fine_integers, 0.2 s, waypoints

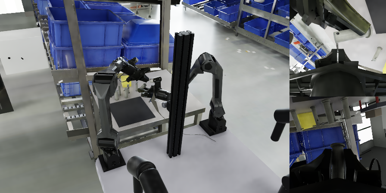R 287 20 117, 86 49 -15, -45 86 25, 19. L 319 -19 160, 15 -74 -65, 52 62 -59, 2. Camera -811 448 870, 77 -31 -56, -38 -93 0
28674,1987,11700,-2323,17444,5682,1923,31867,-1876,15963,6142,25020,-10679,245

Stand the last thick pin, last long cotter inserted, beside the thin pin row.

28589,2017,11667,-2377,17457,5669,0,32029,-1744,16035,6202,25088,-10753,30
